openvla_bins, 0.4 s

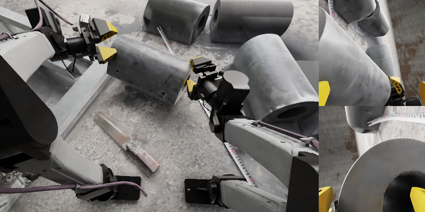R 116 -121 501, -39 -70 60, 3 64 77, 82. L -157 -218 471, 86 -33 39, 32 -25 -91, 94. Camera 559, -2 -42 -91

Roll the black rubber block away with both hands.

121 132 125 166 147 109 223 128 128 128 128 128 128 255
